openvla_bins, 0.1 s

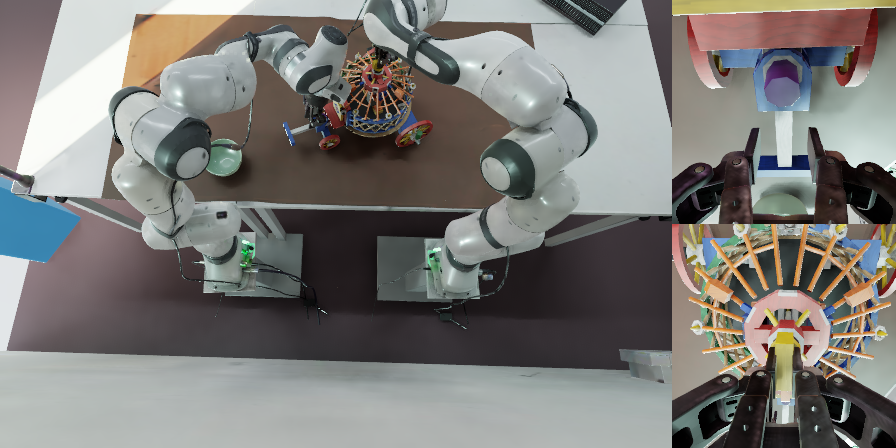R 128 -478 1012, -3 22 98, 40 89 -19, 14. L -88 -347 1155, -25 34 91, 36 90 -24, 39. Camera 1142, 0 -25 -97

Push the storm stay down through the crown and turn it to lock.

128 128 128 128 128 128 1 128 129 130 128 128 128 112
